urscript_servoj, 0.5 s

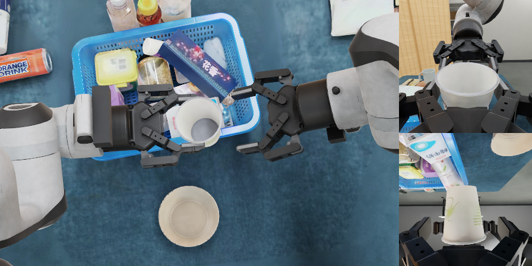R joints 23 -5 -25 -147 71 111 -4, 414 -64 250, 1 90 -43, -100 1 0, 85. L joints 0 10 1 -144 -88 90 110, 417 7 255, 0 -100 -2, -100 0 -1, 69. Camera 161 22 1031, 29 -2 -96, -8 -100 0
servoj([0.4047, -0.0901, -0.4362, -2.5671, 1.2432, 1.9293, -0.0714]) # right
rq_move(0) # right
servoj([0.0030, 0.1735, 0.0236, -2.5152, -1.5408, 1.5774, 1.9138]) # left
rq_move(48) # left

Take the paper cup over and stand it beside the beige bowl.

servoj([0.4165, -0.0646, -0.4486, -2.5483, 1.2546, 1.9191, -0.0832]) # right
servoj([0.0084, 0.2010, 0.0205, -2.4930, -1.5366, 1.5631, 1.9112]) # left
